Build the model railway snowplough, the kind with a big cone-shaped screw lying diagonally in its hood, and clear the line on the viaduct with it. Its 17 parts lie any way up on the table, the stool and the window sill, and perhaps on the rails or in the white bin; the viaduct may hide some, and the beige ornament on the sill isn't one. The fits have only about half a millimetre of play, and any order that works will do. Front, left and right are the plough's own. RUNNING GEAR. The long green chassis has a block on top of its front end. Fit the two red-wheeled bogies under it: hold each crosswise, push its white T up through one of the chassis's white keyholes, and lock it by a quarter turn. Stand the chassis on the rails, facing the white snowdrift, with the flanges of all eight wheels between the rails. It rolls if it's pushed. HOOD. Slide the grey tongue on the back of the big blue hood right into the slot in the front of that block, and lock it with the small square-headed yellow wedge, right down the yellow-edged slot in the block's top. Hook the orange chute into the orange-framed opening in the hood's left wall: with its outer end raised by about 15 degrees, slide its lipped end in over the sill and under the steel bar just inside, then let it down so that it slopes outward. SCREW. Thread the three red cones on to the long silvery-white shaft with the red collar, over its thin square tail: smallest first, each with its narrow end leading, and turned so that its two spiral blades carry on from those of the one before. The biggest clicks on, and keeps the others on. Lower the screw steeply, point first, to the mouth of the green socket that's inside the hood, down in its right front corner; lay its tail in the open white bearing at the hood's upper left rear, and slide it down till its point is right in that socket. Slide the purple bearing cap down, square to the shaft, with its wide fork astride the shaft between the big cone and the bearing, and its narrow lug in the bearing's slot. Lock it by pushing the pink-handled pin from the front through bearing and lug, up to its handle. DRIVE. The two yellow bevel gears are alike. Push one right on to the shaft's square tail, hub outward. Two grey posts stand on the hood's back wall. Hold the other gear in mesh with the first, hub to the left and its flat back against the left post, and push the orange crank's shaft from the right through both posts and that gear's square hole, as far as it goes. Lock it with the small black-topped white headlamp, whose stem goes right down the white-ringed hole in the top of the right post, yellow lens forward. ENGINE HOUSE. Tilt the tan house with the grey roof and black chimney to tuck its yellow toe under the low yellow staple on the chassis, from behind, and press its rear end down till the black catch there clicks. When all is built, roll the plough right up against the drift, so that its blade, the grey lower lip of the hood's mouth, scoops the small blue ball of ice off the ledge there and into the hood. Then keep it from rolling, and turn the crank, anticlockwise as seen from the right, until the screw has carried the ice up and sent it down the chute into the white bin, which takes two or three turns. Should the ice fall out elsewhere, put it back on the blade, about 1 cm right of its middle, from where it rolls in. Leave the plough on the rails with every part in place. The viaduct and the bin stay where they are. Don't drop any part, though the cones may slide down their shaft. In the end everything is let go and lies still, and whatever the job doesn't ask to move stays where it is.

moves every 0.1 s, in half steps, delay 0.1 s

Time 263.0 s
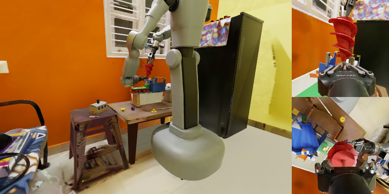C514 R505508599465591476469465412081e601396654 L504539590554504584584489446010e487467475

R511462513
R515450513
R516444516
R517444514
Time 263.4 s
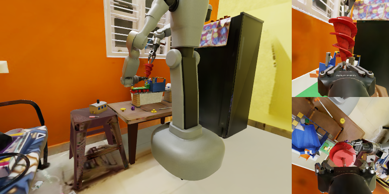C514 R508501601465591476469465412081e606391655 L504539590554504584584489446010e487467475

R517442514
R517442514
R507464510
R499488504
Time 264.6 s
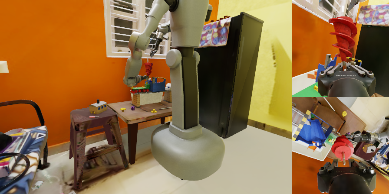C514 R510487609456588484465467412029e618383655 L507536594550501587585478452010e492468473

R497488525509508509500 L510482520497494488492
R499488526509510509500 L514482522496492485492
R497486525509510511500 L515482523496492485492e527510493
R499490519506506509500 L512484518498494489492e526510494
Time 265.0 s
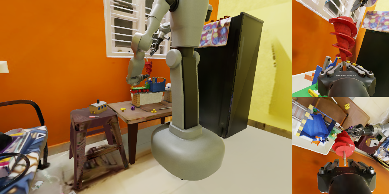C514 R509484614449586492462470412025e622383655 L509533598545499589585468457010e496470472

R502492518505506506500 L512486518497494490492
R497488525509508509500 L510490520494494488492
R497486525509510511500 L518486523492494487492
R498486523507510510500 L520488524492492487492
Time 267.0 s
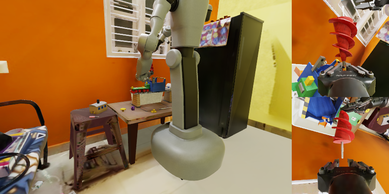C514 R503482629435574514454475415025e625387656 L518529609533505594579443475010e504471467

R496512499
R493510503
R492510501
R492508501
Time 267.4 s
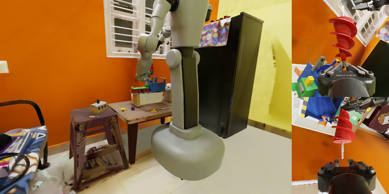C514 R502484629435574514453475415025e623388656 L518529609533505594579443475010e504471467

R492508501
R492508501
R494508501
R497506500
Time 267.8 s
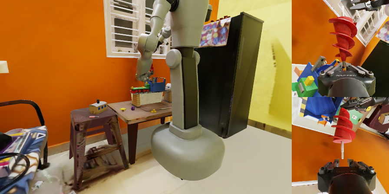C514 R501485629435574514453475415025e622389656 L518529609533505594579443475010e504471467

hold
hold
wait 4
R492512501
R483522503
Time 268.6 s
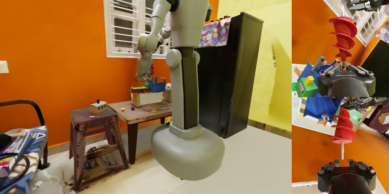C514 R500486629434574514453475415025e621390656 L518529609533505594579443475010e504471467

R486522502
R488516503
R488514503
R489514505
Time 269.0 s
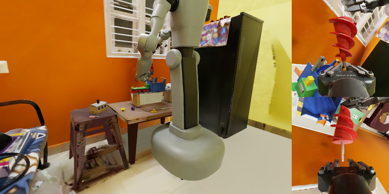C514 R497489630435574514453475415025e618392656 L518529609533505594579443475010e504471467

R490512503
R493508503
R493508503
R493510503
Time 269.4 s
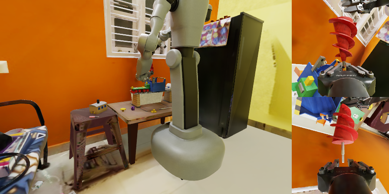C514 R495492630435574514453475415025e615393656 L518529609533505594579443475010e504471467

R492510501
R494506501
hold
hold
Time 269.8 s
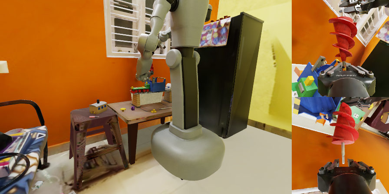C514 R494493631435574514453475415025e614394656 L518529609533505594579443475010e504471467

hold
hold
R500500500501500498475
R500500500501500498475
R500500500500500500485
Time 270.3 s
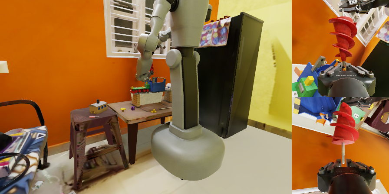C514 R494493631435574514453476415011e614394656 L518529609533505594579443475010e504471467

R502498501500500500494
R502498501500500500494
R502498501500500500494
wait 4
L498500499500500500514
L498500499500500500514
L498500499500500500511
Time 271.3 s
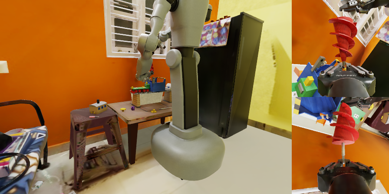C514 R494493631435575514453476415007e614394656 L518529609533505594579443475015e504471467

hold
hold
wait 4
L497502490
L493502483
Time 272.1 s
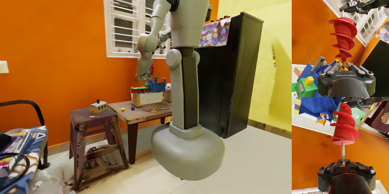C514 R494493631435575514453476415007e614394656 L518529609533504594579443475021e504471467

L492502480
L493500483
L497498488
L497498490
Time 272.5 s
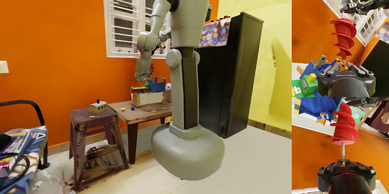C514 R494493631435575514453476415007e614394656 L516529605533505594579443475021e504469465

L498498489
L497498488
L497498488
L497498490
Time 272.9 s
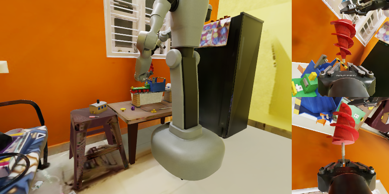C514 R494493631435575514453476415007e614394656 L516529602533505594579443475021e503468464

L497498490
L496498492
L497498493
L499498492
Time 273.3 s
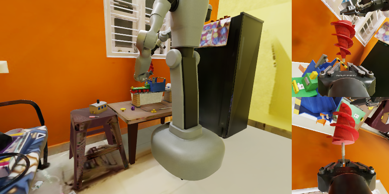C514 R494493631435575514453476415007e614394656 L515529601533505594579443475021e503467462

L499498492
L496500492
L496498492
L497500490
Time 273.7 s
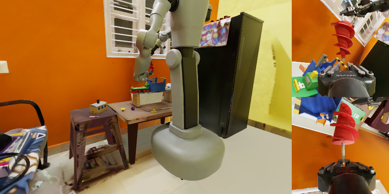C514 R494493631435575514453476415007e614394656 L514529599533504594579443475021e503467461

L497500490
L497498493
hold
hold
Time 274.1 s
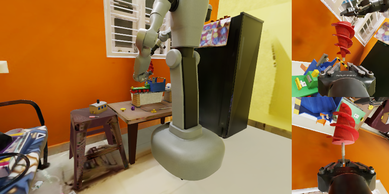C514 R494493631435575514453476415007e614394656 L514529597533505594579443475021e502466461

hold
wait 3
R511502498502496501494 L497502498498502503540
R522502496503490502494 L493504495495506504540
R532506496504488501494 L491508496494508505540
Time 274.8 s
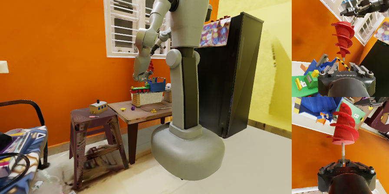C514 R495493630434574514455476414007e615394656 L513529597534506594579444475042e501465460

R534506497504488501494 L490506497494508505529
R533504494504488501494 L492504497494508505517
R535506496506488499494 L492504497494508505508
R521506495503492500494 L496502499498504503500
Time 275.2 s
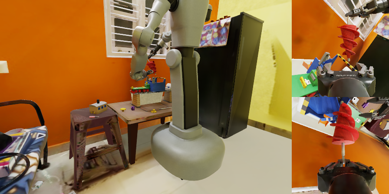C514 R501493630432572510464479409007e622392656 L511530596539511591579445473079e497463460

R520506497500492500494 L494504498498506503500
R525506496503490500494 L492506497495508504500
R534510500506490499494 L485508497491508506500
R533508494504488501494 L489508495491510506500
